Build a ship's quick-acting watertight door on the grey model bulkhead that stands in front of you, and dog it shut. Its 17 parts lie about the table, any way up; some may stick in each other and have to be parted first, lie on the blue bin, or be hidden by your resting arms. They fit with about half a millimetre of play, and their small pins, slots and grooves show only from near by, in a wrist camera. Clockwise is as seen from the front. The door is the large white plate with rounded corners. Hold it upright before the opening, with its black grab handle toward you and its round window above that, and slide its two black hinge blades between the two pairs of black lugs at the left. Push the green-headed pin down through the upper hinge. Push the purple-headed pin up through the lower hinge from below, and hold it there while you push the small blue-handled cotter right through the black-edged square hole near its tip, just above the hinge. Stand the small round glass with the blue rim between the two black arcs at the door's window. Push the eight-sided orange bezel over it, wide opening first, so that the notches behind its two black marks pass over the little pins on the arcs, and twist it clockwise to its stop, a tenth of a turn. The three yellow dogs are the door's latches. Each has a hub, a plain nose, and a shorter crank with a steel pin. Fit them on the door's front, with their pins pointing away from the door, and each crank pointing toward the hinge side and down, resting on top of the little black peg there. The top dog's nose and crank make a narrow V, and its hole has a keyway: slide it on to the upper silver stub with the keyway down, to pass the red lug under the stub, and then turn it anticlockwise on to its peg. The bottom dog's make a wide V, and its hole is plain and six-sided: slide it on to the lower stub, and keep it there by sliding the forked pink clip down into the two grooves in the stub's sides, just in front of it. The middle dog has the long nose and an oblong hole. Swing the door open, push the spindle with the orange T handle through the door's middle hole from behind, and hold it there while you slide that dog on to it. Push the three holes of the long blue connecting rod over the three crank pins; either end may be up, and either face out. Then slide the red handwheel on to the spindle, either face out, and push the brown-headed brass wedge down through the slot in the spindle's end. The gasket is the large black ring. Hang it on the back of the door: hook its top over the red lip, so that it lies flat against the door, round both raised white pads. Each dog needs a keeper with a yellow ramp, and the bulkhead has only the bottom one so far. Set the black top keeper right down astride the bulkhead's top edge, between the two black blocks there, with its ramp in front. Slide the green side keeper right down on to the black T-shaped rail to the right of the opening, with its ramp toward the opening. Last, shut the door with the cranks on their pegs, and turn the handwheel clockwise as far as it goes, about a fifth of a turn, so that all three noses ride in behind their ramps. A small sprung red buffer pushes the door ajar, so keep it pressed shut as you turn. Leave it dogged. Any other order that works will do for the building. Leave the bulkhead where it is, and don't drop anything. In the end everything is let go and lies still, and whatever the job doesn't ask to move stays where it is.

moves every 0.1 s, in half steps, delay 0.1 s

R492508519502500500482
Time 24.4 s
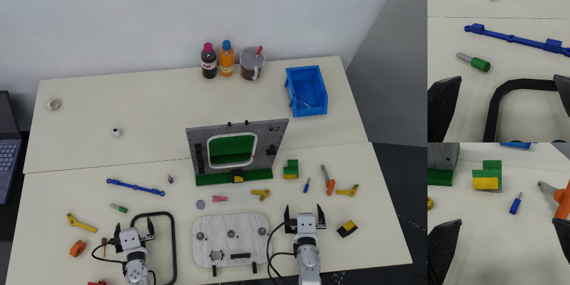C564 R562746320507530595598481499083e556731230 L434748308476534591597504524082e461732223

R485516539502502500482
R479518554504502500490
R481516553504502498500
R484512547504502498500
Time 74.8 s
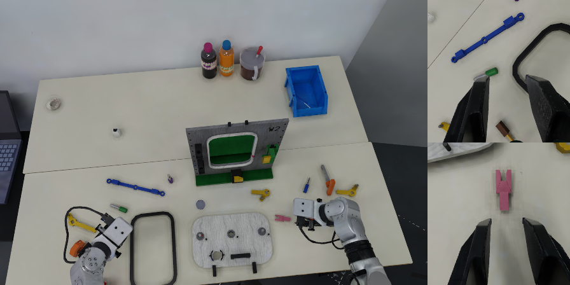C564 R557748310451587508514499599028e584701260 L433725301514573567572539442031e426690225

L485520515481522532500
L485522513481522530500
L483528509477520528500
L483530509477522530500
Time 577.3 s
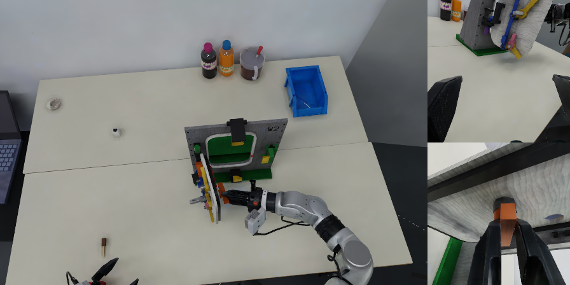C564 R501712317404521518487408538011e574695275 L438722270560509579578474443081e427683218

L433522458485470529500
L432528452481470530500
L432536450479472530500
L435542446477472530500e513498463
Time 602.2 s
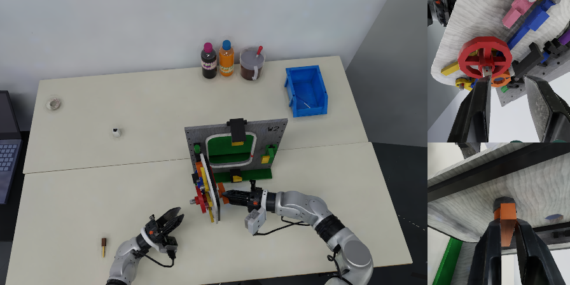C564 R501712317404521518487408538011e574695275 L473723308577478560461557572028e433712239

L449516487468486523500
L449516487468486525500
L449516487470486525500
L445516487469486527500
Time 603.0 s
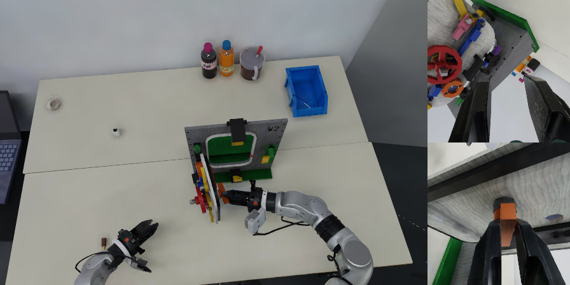C564 R501712317404521518487408538011e574695275 L453730303565530570430560540027e425690232

L439522485467482527500
L439524483467482527500
L437524482467482529500
L437524482467484529500
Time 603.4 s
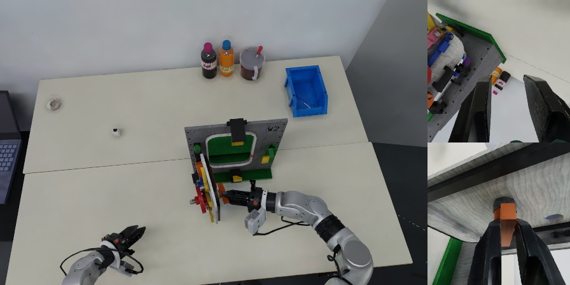C564 R501712317404521518487408538011e574695275 L443734299550555566417551520027e425681232

L433522482467484531500
L428522480465482531500
L426524477465482533500
L424524475465482535500
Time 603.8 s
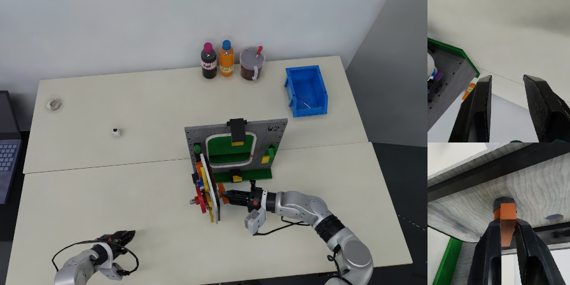C564 R501712317404521518487408538011e574695275 L435737297537572559409542506027e426679233

L426526473465482535500
L424526473463482535500
L426524473465482533500
L430522472469484529500
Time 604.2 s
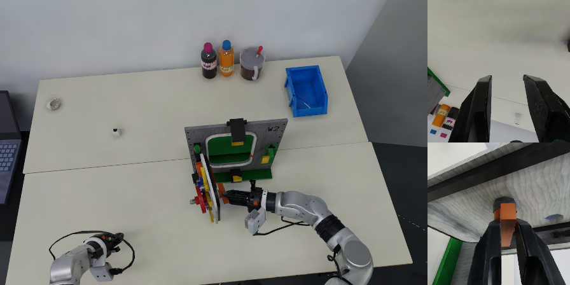C564 R501712317404521518487408538011e574695275 L426740295519586547403525493027e426682236

L439522468472486526500
L454512478482490517500
L460510480485490515500
L464508481487490515500
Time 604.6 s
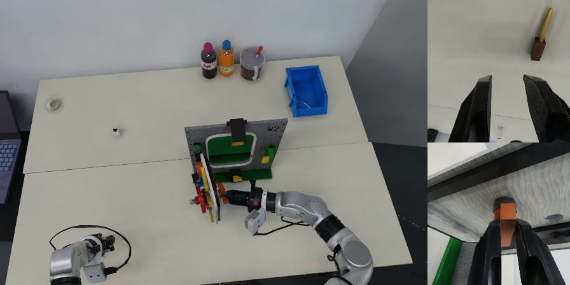C564 R501712317404521518487408538011e574695275 L419743292507593536402513486027e426685239

L465506485487492515500
L465508485487492513500
L465508485487492513500
L465508483487490513500
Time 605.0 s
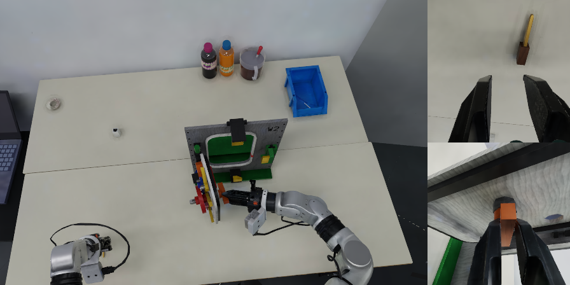C564 R501712317404521518487408538011e574695275 L416744291501595530402507483027e426686241

L469506485489492513500
L477504488493494509500
L481502490495496508500
L485500493498496504500
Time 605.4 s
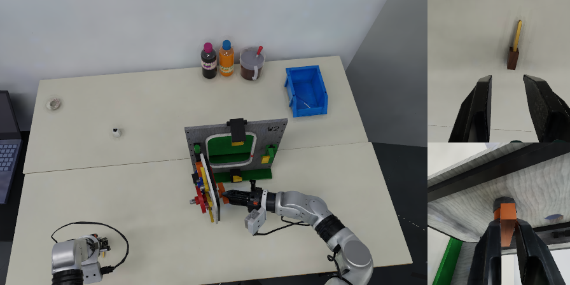C564 R501712317404521518487408538011e574695275 L414745290498596526402503481027e426686243

L485500493498496504500
L485500493498496504500
L488500495
L492498495
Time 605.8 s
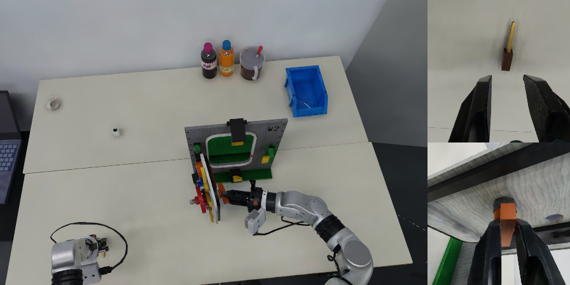C564 R501712317404521518487408538011e574695275 L412745290495597525402501479027e426686243

L496498498
hold
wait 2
L500506502508504501500
L500512504516506503500
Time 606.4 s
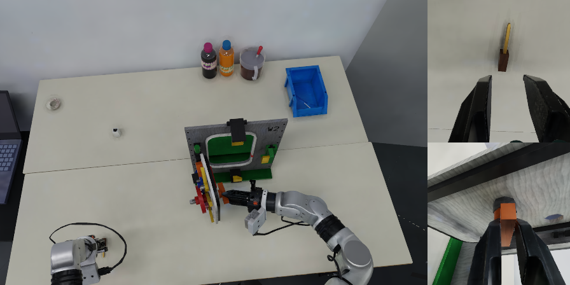C564 R501712317404521518487408538011e574695275 L411745289494597525402500479027e426686242

L505516514526510502500
L512514527534514501500
L509514529538514501500
L509512531540514502500
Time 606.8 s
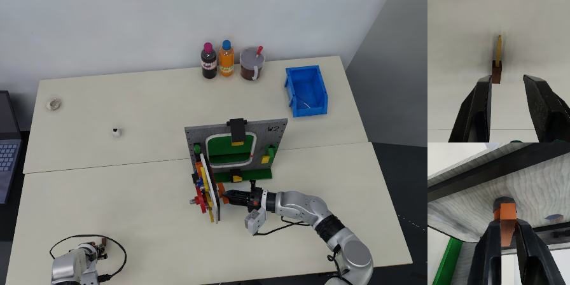C564 R501712317404521518487408538011e574695275 L409750288492593537401498484027e425686236

L511510537532510501500
L507506535522506500500
L504510524512504499500
L495514512506502503500
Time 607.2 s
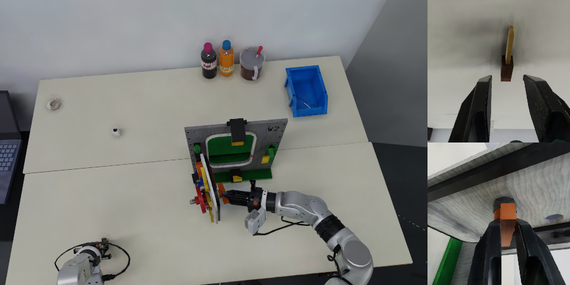C564 R501712317404521518487408538011e574695275 L411752292495587550401501488027e425687234

L495514510
L497514510
L495516508
L496514504
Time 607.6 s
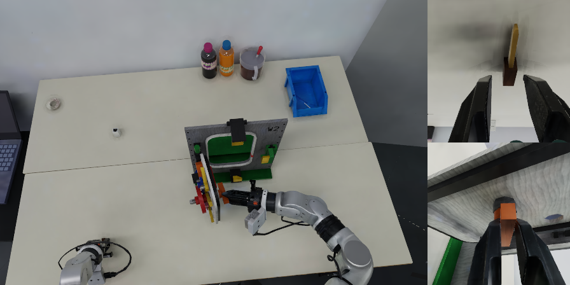C564 R501712317404521518487408538011e574695275 L411755294495585552401501489027e425689235

L496508500
L498504498
hold
hold
